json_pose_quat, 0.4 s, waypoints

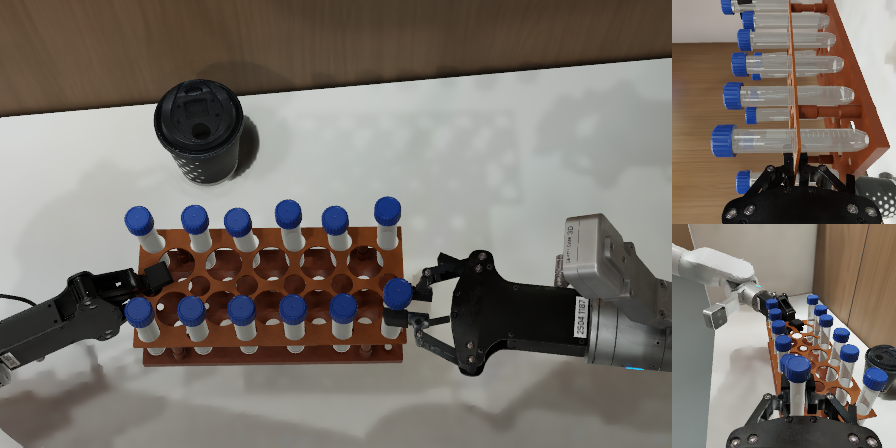R 466 -40 255, 25 96 -13, 97 -25 1, 13. L 527 150 199, 35 -94 0, 0 1 -100, 4. Camera 208 35 970, 42 -4 -91, -10 -100 0
{"right": {"position": [0.466, -0.040, 0.255], "rotation": [0.401, -0.593, -0.463, -0.523], "gripper": 0.013}, "left": {"position": [0.527, 0.150, 0.199], "rotation": [0.128, -0.126, 0.698, -0.694], "gripper": 0.004}}

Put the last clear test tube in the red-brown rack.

{"right": {"position": [0.466, -0.040, 0.237], "rotation": [0.400, -0.594, -0.464, -0.522], "gripper": 0.000}, "left": {"rotation": [0.128, -0.126, 0.698, -0.693], "gripper": 0.000}}
